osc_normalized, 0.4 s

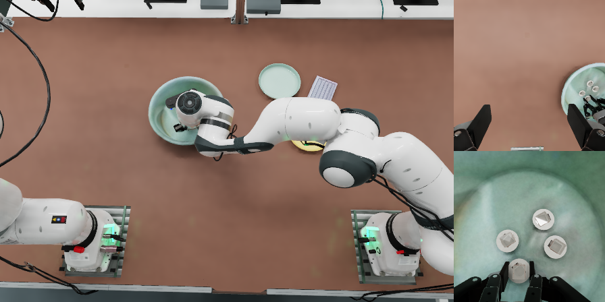R 412 196 21, 25 12 -96, 44 -90 0, 32. L 612 523 417, 3 -5 -100, 1 -100 5, 89. Camera -55 37 1038, 33 1 -94, 1 -100 -1

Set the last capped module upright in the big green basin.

[0.007, 0.009, 0.000, 0.008, -0.009, 0.001, 0.48, 0.000, 0.000, 0.000, 0.000, 0.000, 0.000, -1.00]
